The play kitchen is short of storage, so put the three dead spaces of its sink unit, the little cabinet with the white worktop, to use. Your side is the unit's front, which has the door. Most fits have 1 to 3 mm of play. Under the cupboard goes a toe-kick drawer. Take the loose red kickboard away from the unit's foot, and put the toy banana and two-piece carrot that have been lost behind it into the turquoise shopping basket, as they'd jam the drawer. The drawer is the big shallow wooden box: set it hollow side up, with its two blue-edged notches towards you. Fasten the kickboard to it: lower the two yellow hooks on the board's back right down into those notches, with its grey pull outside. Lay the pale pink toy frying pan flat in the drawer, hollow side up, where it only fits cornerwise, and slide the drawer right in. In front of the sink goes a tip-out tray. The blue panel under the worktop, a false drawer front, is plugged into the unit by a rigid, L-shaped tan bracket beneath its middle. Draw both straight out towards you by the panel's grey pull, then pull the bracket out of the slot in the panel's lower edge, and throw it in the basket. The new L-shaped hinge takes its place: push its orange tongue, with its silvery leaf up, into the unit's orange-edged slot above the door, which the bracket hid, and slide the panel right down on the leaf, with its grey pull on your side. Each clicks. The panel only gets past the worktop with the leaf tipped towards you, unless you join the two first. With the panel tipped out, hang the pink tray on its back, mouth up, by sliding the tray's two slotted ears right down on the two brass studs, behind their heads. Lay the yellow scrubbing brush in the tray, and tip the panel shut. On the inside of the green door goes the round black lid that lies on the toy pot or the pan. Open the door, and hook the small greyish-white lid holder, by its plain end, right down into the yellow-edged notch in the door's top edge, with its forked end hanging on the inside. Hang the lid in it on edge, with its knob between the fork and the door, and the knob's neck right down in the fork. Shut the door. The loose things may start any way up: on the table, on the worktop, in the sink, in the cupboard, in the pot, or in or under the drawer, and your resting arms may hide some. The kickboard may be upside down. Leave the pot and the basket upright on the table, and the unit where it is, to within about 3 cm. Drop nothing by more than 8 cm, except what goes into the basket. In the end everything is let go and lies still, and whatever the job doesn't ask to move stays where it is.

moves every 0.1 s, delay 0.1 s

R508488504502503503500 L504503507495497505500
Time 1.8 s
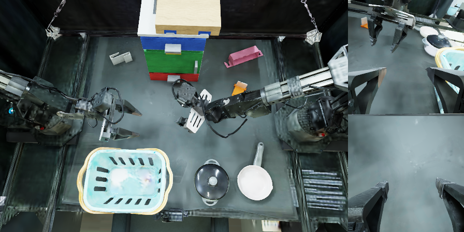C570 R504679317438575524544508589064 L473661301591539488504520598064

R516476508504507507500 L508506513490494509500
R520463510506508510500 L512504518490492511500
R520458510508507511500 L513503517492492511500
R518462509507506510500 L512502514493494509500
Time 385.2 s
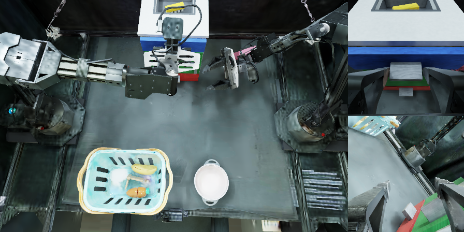C570 R525662342413496451471423557060 L499636356505555583400501505050

R503498497497500500500 L500499506
R503498497497500500500 L500499507
R503498497497501500500 L500500508
R503498497497501500500 L500500509
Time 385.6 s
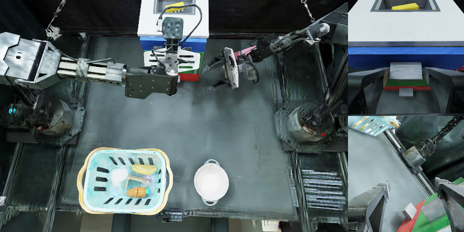C570 R525662342413496451471423556060 L499636356505555583400501506050

R503498497497501500500 L500500511
R503498497497501500500 L500499511
R503497497497501500500 L500500508
R503498497497500500500 L500499505
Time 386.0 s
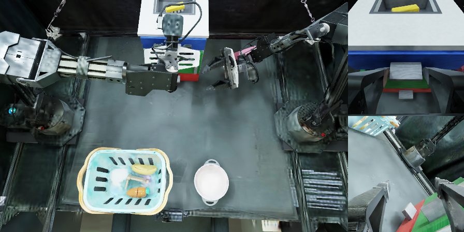C570 R525662342413496451471423557060 L499636358505555583400501506050

R503498497497500500500 L500499504
R503498497497501500500 L500499504
R503498497497501500500 L500499505
R503498497497501500500 L500499504
R503498497497501500500 L500499504
R503497497497501500500 L500499504
R503498497497500500500 L500499504
R503498497497500500500 L500499504
R503498497497501500500 L500499504
R503498497497501500500 L500499504
R503498497497501500500 L500499504
R503497497497501500500 L500499504
R503497497497501500500 L500499504
R503498497497500500500 L500499504
R503498497497500500500 L500499504
R503498497497501500500 L500499504
R507499499505501499500 L500501502506499499490
R510501501513502498500 L500502500512499499490
R512501503519502497500 L500503498517499499490
R513499504520501497500 L501504496519500500490
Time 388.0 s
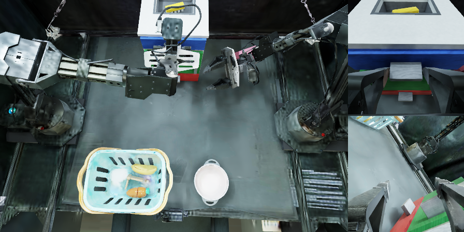C570 R526663343413504452470417548060 L499636358506550587400502505050

R512500503521500497500 L501504497519500501490
R512500503521500498500 L501504497519500501490
R512501502521500497500 L501505497519500500490
R512500502520500497500 L500505497519500500490
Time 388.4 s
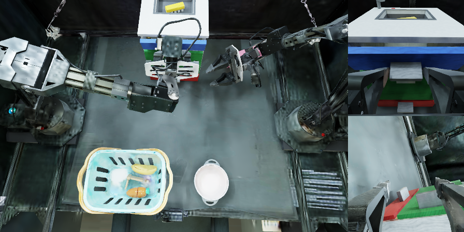C570 R530664345413520455467409523060 L499636357506531595400502506050

R512501502520499497500 L501506496519500500490
R513501502520499497500 L500507496519500500490
R512502502521498497500 L500508497519500500490
R512502502521498497500 L500509496519500500490
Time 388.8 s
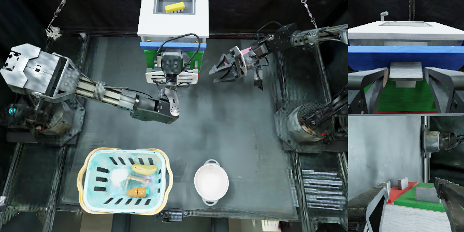C570 R533665348415536461463407496060 L499637356506510599400503506050

R512502501520497497500 L500510496518500500490
R512502501520497497500 L500511497517500501490
R512503502520497496496 L500512497515500501490
R511503501520496496500 L500512498515500501490
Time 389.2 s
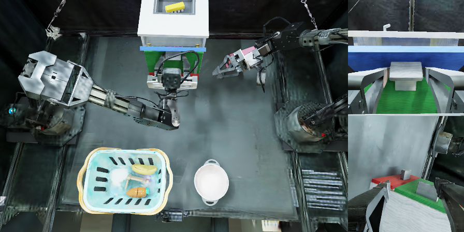C570 R536666350418549470459414469060 L499638355505489599400503506050

R511503500520495496500 L499510498509500501490
R511503500519495496500 L499509499504500501490
R510504499519494496500 L499509500501500501515
R510504498519494495500 L499509500501500501515
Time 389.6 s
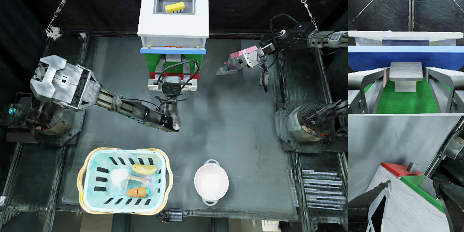C570 R540667354423560480457428446057 L499639355505479598400502506050

R510505497520493495500 L499509491493501501513
R510505498520493495500 L498511479486503503500
R510505498519492495495 L497507468480505502500
R510505498519492494495 L497504459478507502500
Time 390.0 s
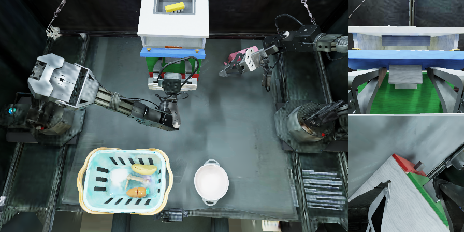C570 R543668356428569492458448426056 L499640355506487599400502506063

R510505498518492494495 L488497457480510503500
R509505498517492495500 L480492459482512503500
R507505496512494496500 L481493468488510502500
R507505497513494495500 L480491471489513501500
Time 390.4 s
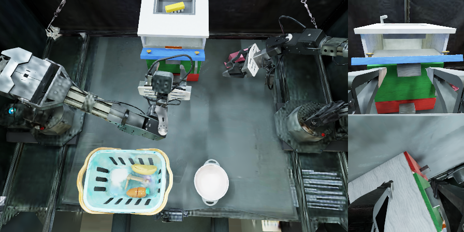C570 R546669358433574503462469413051 L496637344516508598401502516063

R509505498515492494500 L476490471489516501500
R510506499518491494500 L477486475491520498495
R511507499519491493500 L481487480493522497495
R511507499519490493500 L485489488495522495494
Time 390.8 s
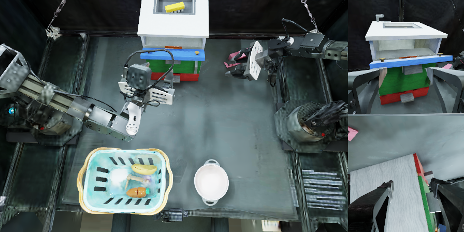C570 R549669359438577513469491405051 L489630338535518592406508534061

R511507499518490492500 L488490492496521493500
R511507500518490492495 L490492493497522493494
R511507500518490491495 L491493494497522493500
R512507500518490491500 L491493497497522493500
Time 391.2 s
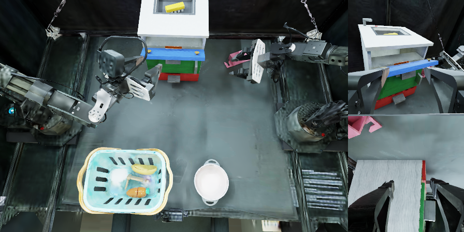C570 R553670362443578525479516403047 L484622338559516579419519556054

R512507500518489491500 L492495500498521494500
R511508499518489491500 L491495503498521495495
R511509498518489490500 L491495504498522496495
R511508498518488490500 L492498505498521495500
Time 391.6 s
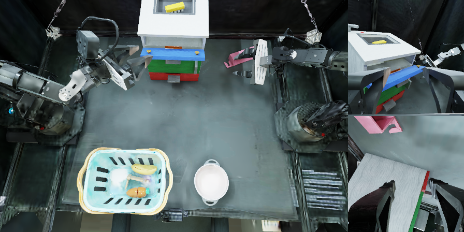C570 R556671364447577537493540408046 L480615341578510562438529573049

R512508499518488490500 L493501506498520494500
R512507501517489490495 L492503510498518500495
R512508501517490489495 L490504514500516507495
R512508501517489488495 L488506518499513515495
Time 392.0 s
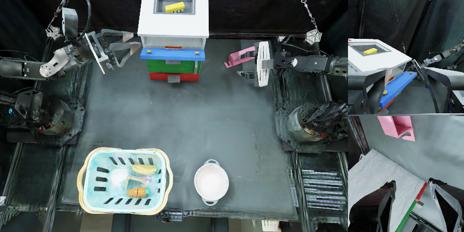C570 R560673365451573547511559420043 L476609346590502543459534584045

R512508501517489488500 L488509520499510520500
R512508501517489487500 L493502523498507522500
R512508502516489486500 L497499525497504523500
R513509502516490485500 L498501525497502525500
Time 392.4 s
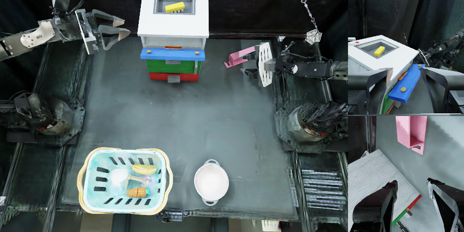C570 R563673368454568557529572437040 L469607354591520535461524589042

R513509503516491486500 L499503522496501525500
R513509503515491485500 L499504519494500523500
R513509502515490484500 L501503517493499522500
R514510502515490484495 L501504516493498522500
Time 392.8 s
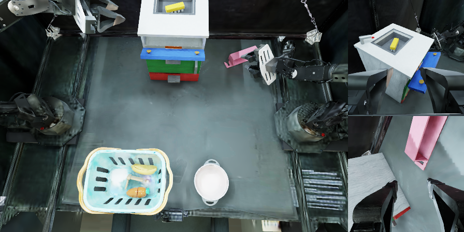C570 R567674371459563566547577456040 L465606363581546536454512588042

R513510502515490484495 L502504514494497521500
R514510502515489484495 L503504512494496519500
R515509502514490484500 L505504509494496516500
R516509503514491483500 L510505502495499510500
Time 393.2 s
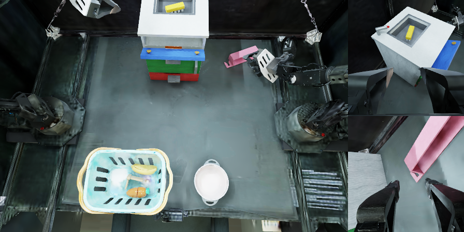C570 R570676373461557572564573478034 L461605371564566540446501584042

R516509503514491482500 L513506496496501504500
R517510504514491483500 L515506493496503500500
R518509505513492483500 L516506492496503499500
R518509504513492482495 L516507492496503499500
